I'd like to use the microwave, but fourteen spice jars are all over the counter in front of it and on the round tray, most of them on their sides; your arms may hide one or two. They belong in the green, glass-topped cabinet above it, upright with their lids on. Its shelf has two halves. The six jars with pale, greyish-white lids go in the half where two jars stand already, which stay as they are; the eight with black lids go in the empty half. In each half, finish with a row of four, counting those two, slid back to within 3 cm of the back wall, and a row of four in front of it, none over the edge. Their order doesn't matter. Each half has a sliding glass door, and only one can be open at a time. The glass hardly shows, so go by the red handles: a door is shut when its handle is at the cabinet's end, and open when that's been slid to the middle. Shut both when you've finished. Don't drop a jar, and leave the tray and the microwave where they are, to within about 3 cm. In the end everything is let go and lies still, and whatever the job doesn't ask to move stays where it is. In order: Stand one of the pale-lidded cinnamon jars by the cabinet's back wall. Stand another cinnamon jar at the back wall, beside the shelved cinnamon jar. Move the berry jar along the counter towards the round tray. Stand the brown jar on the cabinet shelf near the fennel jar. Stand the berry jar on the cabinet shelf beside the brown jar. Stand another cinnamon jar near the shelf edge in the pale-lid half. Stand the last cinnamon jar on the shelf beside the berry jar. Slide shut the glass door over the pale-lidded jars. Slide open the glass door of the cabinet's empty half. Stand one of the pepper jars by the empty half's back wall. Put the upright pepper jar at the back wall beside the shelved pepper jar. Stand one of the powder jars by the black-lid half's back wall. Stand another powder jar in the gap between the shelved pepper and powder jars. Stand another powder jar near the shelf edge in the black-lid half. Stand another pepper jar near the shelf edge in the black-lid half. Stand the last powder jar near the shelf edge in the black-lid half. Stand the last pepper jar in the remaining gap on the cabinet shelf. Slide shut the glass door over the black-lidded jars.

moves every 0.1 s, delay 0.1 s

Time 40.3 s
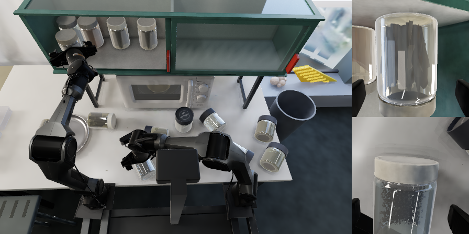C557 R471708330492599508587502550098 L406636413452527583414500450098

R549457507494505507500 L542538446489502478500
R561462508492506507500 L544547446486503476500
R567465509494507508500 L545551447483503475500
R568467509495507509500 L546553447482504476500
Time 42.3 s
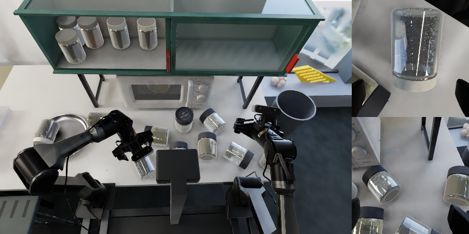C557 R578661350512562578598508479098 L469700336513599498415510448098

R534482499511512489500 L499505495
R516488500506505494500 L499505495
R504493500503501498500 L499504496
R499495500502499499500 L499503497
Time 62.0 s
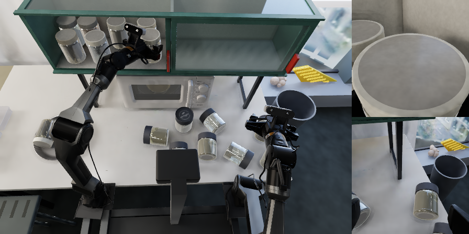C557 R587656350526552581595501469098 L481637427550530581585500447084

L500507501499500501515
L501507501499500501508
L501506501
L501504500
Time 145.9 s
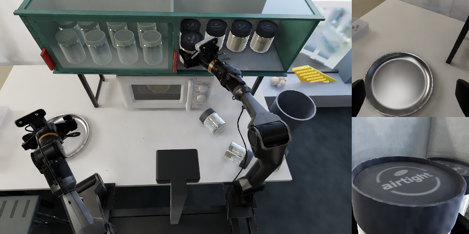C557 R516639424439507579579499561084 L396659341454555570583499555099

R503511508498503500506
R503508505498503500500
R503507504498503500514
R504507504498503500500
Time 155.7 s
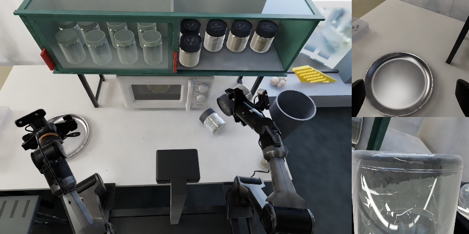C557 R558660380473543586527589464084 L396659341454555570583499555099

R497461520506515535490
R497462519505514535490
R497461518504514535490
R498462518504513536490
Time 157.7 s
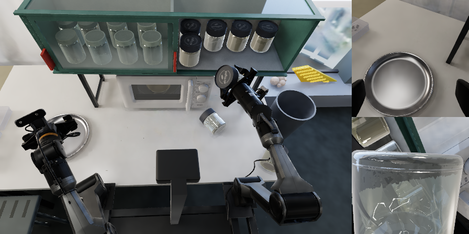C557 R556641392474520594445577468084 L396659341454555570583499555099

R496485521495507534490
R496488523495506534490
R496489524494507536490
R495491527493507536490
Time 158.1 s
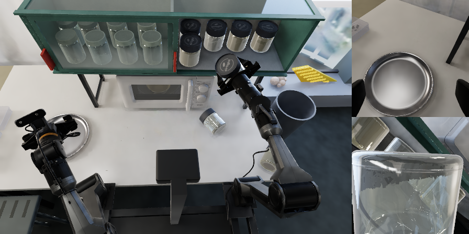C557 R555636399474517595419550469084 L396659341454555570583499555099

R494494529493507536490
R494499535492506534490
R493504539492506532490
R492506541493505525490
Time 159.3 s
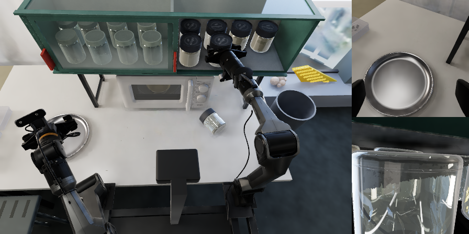C557 R549640429477518596403500477084 L396659341454555570583499555099

R497505502
R497504501
R497503501
R498503501
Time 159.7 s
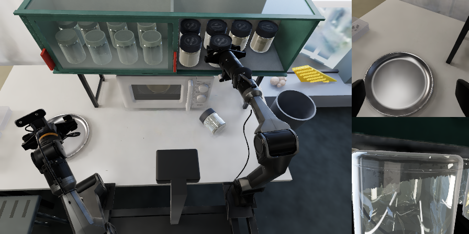C557 R549640429478518596403500477084 L396659341454555570583499555099

R498503501499500501514
R498503501
R498503501499500500509
R499505500
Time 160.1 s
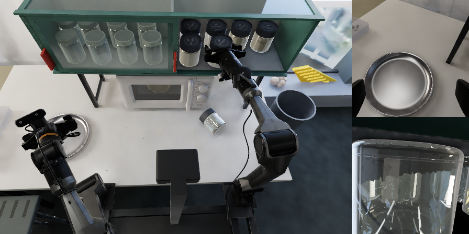C557 R549640429478518596403499477097 L396659341454555570583499555099

R500505500
R500504500
R500504500
R500503500
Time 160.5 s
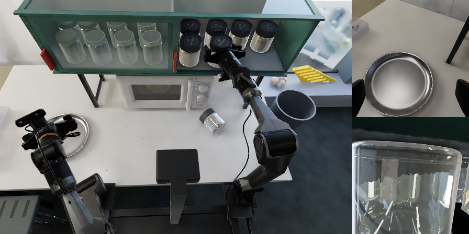C557 R549640429478518596403499477098 L396659341454555570583499555099

R500503500
R500502500
R500502500
hold
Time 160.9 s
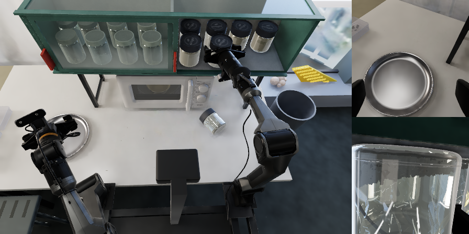C557 R549641429478519596403499477098 L396659341454555570583499555099

hold
hold
hold
R502498487
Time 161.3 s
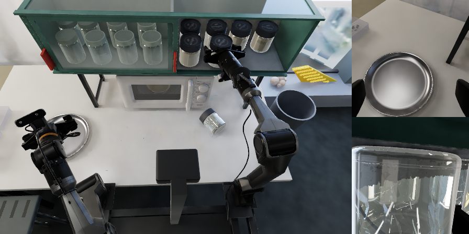C557 R549641429478519596403499477098 L396659341454555570583499555099

R505496474
R509493460501499498500
R512488452502498496500
R517496453502496485500
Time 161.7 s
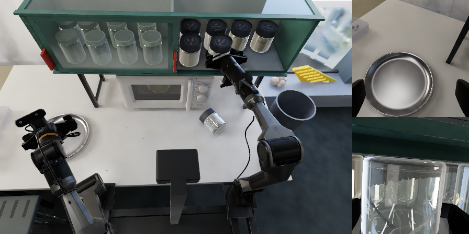C557 R551641419477520595403501477098 L396659341454555570583499555099

R522506457501494476500
R524514464500492468500
R524517468499491465500
R523518471498491465500
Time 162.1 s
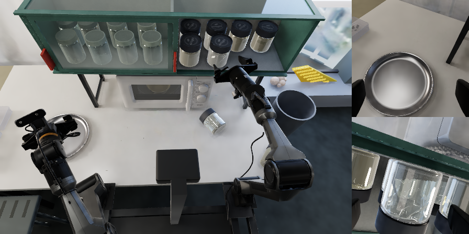C557 R559645407477527594409529470098 L396659341454555570583499555099

R523519472497490465500
R524520473496490465500
R524521473495489464500
R524522473494489464500
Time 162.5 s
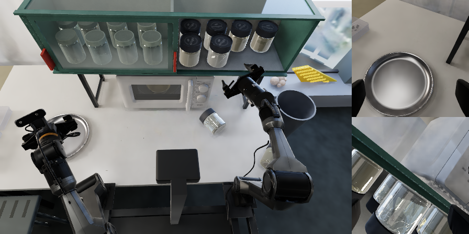C557 R567652398479538590430558459098 L396659341454555570583499555099

R524523473493489465500
R525524472492488466500
R526524472491487466500
R526524471489486467500
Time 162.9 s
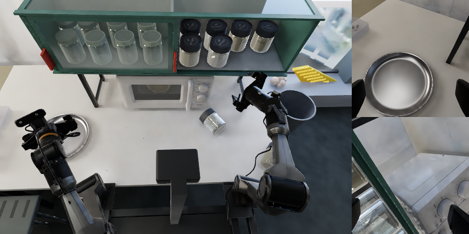C557 R575660390485552584462575446098 L396659341454555570583499555099

R527525470487486468500
R528526469486485469500
R529527467484484470500
R529527466483483471500
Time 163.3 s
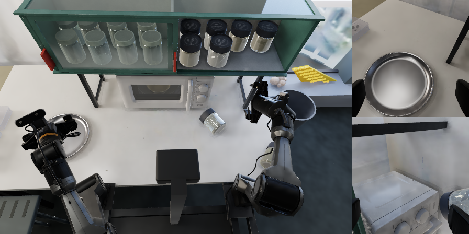C557 R584669382492568573497573432098 L396659341454555570583499555099

R529528465481482473500
R530528463479481475500
R531529462478481477500
R532531461476480480500
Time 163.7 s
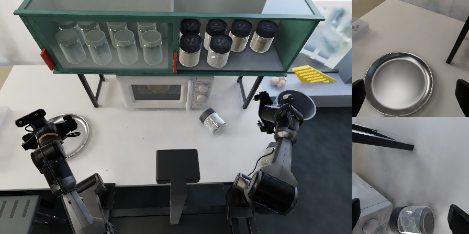C557 R593678371501582557531554422098 L396659341454555570583499555099

R532532461475479483500
R532532458473478487500
R532531457472478489500
R532529456472477492500
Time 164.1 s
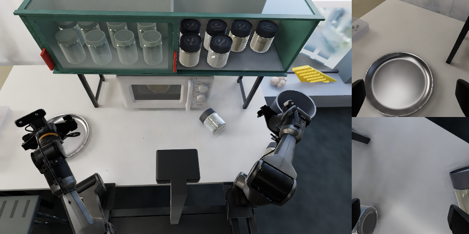C557 R603689358505594532556524421098 L396659341454555570583499555099

R533527456473476494500
R531525458474476498500
R529523460476477501500
R519514473484485501500
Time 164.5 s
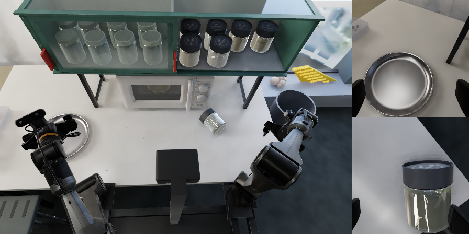C557 R613699345505600505576500435098 L396659341454555570583499555099

R510505485492492501500
R504499494497497500500
R502498498
R501498498
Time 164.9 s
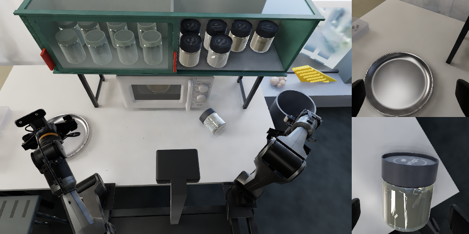C557 R616701342505600500580496440098 L396659341454555570583499555099

R501498498
hold
hold
hold
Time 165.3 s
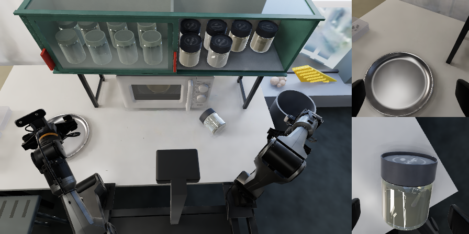C557 R616700342505600499580496441098 L396659341454555570583499555099

hold
hold
R502510500497500504500
R504520500493500508500
R503530498493499509500
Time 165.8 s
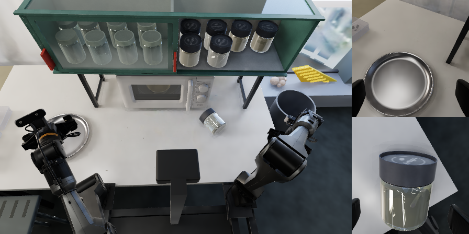C557 R617703342501600495581497441098 L396659341454555570583499555099

R501534497494500508500
R499534498497500505500
R498534498
R498529499
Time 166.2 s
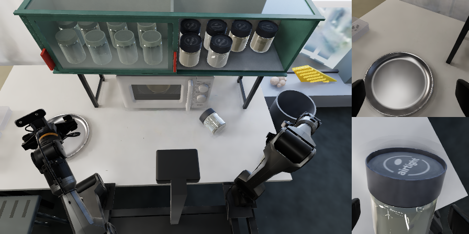C557 R617714340493599488581499441098 L396659341454555570583499555099

R498525499
R499518500
R499514500
R499508500
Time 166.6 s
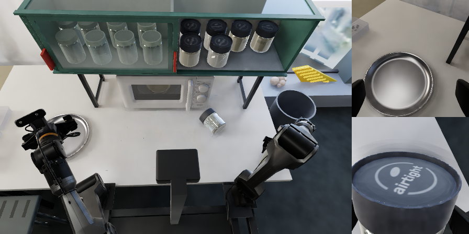C557 R617720340493599489581499441098 L396659341454555570583499555099

R499505500
R499503500
R498503499
R498503499
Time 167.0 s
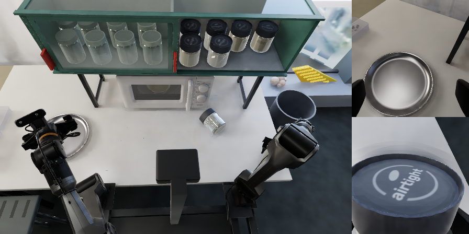C557 R617720340493599489581499441098 L396659341454555570583499555099

R498503499501500500460
R499502500501500499460
R500501500500500499460
R500500501500500500460
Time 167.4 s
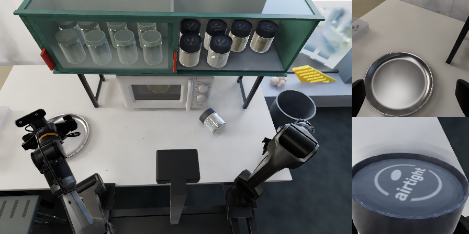C557 R616721339493599489581499441084 L396659341454555570583499555099

R499494501500500500460
R499488500
R499473504501500497490
R499460508502499494490
R498444522506499486490
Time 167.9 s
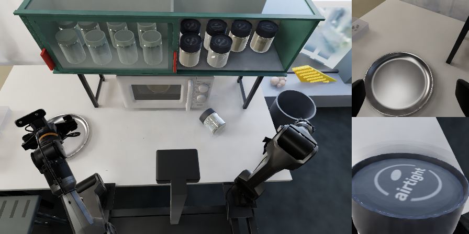C557 R616716340495599490581498442084 L396659341454555570583499555099

R497436534509499479490
R495432542514499474490
R493431545518500472490
R492431545522501474490
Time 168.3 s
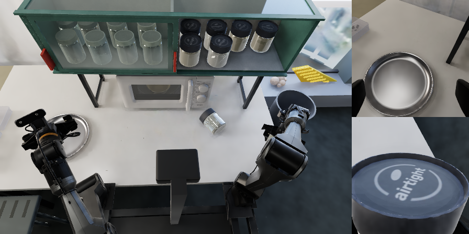C557 R614698352521598504581485443084 L396659341454555570583499555099

R491430545525502475490
R491429547529501478490
R490428548532501479490
R488426549534499481490
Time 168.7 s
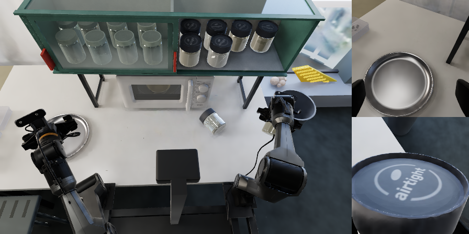C557 R610679366543586528577481439084 L396659341454555570583499555099

R487424548535499483490
R485423548536497485490
R483422548536496486490
R483428544533496488490
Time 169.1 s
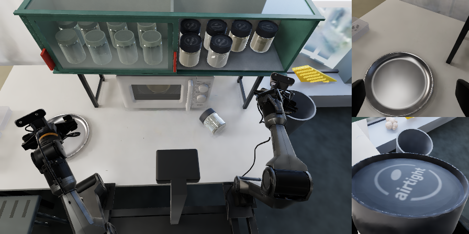C557 R605660382555563556576491436084 L396659341454555570583499555099

R484434540530495490490
R490455526520497493490
R495472514511498496490
R498482505506499498490
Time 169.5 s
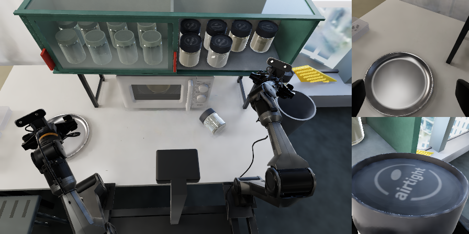C557 R601648391556544570578499438084 L396659341454555570583499555099

R499485503504500499490
R499485503504500499490
R499485502504500499490
R500488501503500499490
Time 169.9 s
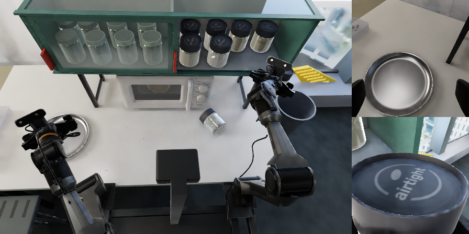C557 R601646392556542571578500438084 L396659341454555570583499555099

R500493500
R500496499
R500498499
hold
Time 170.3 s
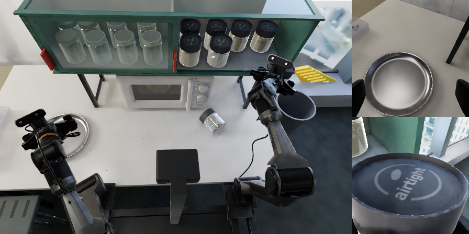C557 R600644393556541572578501438084 L396659341454555570583499555099

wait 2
R496491511505499498490
R492482523509498495490
R488477538513497493490
R485478548514495491490
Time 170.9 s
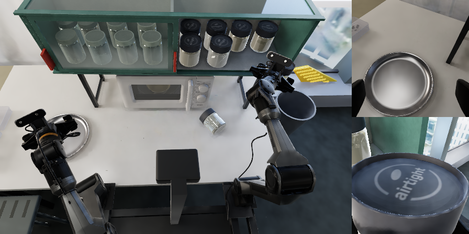C557 R599639398558533574578502438084 L396659341454555570583499555099

R487488551511495491490
R491497550508495491490
R500503545504497493490
R507506541502498495490
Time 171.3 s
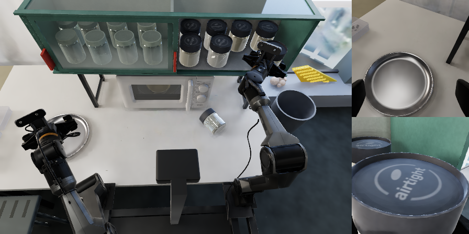C557 R595637414556519581582501443084 L396659341454555570583499555099

R517505536
R524504532
R523506525
R520508520
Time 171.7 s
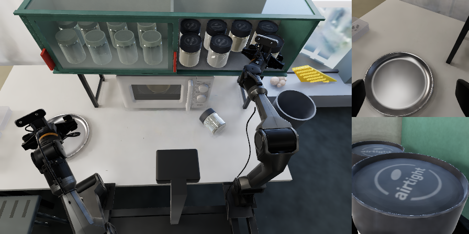C557 R600639426555517582583500444084 L396659341454555570583499555099

R512510512
R508510507
R505507502500500500506
R505504500
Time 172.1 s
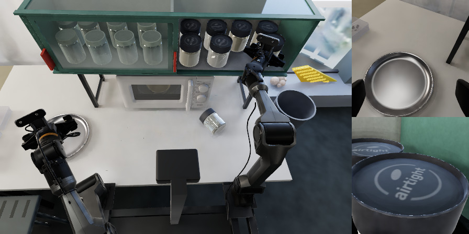C557 R601641430555516582583500444084 L396659341454555570583499555099

R505505499
R505505499
R505505498
R505505498499502501514
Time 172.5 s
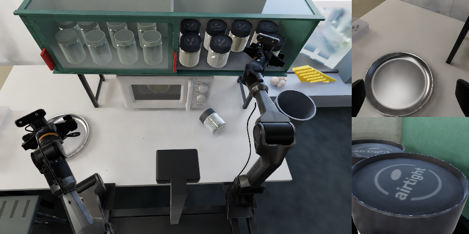C557 R602641430555516582583500445084 L396659341454555570583499555099

R504504499
R503503499500501501509
R502503499
R502503499
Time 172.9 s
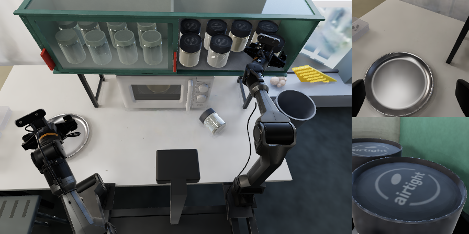C557 R602641430555516582583500444098 L396659341454555570583499555099

R501503500
R501503500
R500503500
R500502500
R500502500
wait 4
R492499489
R484496478
R474494465499499500500
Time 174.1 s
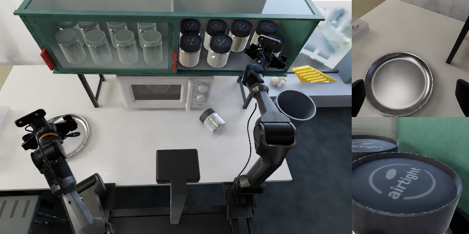C557 R602643427556518581582499443098 L396659341454555570583499555099

R465491457499498501500
R457502451494496505500
R453515447488493508500
R455525452482490508500
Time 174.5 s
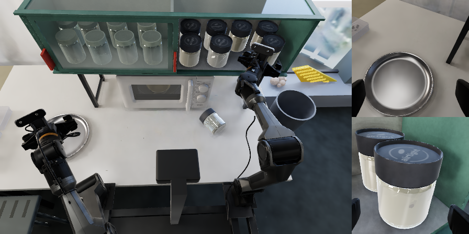C557 R589643411552524582584500446098 L396659341454555570583499555099

R458530458480489507500
R461533466478487503500
R464536471477486501500
R466539477476485497500
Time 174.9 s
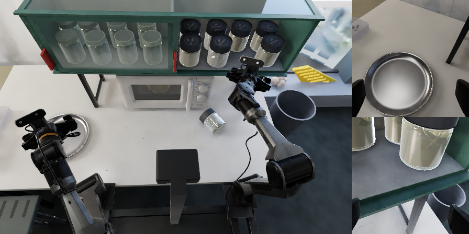C557 R577654398541547578590492458098 L396659341454555570583499555099

R466540480475484495500
R466543483474482492500
R466545485473480491500
R466549487472479490500
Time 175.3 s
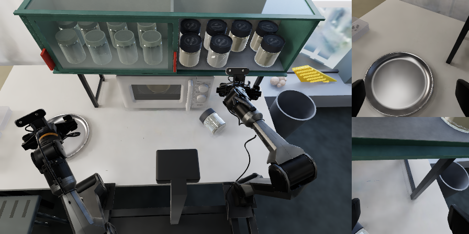C557 R567667391533565569594475479098 L396659341454555570583499555099

R467550487471479490500
R467550487472478490500
R468548488473477490500
R467546489474476491500
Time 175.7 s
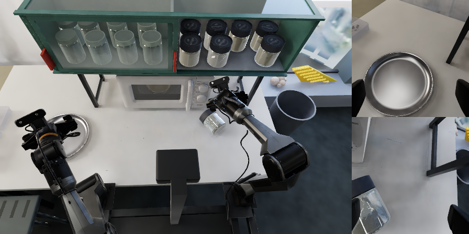C557 R558684385528581551591461512098 L396659341454555570583499555099

R467545489474476491500
R468542490476476493500
R469541490477476494500
R478526494486483497500
